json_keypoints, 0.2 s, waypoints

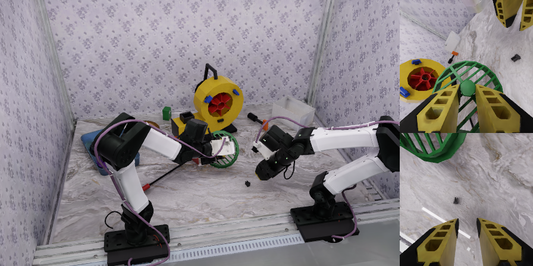R 171 -151 78, 48 24 -85, 53 -84 6, 28. L 249 -16 143, 50 -74 -45, -69 -2 -73, 22. Camera -735 226 941, 80 -13 -58, -16 -99 0
{"right": {"points": [113.9, -180.3, 179.3, 158.2, -131.0, 76.5, 184.0, -171.7, 79.4]}, "left": {"points": [188.9, 72.9, 197.6, 234.6, -16.0, 127.8, 263.7, -15.0, 158.6]}}

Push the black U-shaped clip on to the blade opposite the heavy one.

{"right": {"points": [83.5, -177.5, 163.7, 145.9, -126.3, 71.7, 166.7, -169.9, 74.2]}, "left": {"points": [192.9, 87.3, 199.1, 259.2, 0.6, 148.2, 270.2, 1.5, 164.9]}}
